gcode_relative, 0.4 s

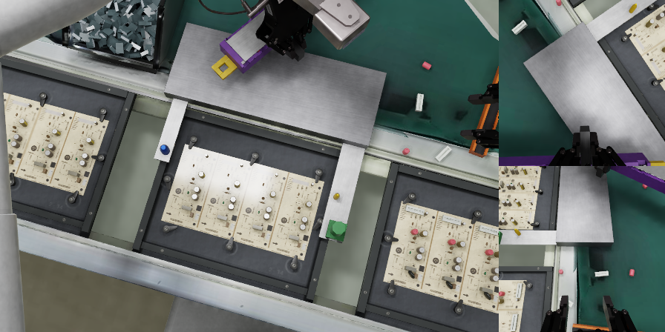R 445 -172 101, 0 65 -76, 100 0 1, 43. L 485 90 87, -19 -29 -94, -84 54 0, 12. Camera 141 45 854, 20 8 -98, 27 -96 -2

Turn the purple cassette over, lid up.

T1 G91 G1 X0.0 Y0.0 Z0.0 A0.0 B0.0 C0.0 S43.7
T2 G91 G1 X-17.6 Y4.0 Z2.7 A0.1 B-0.2 C-16.7 S0.0
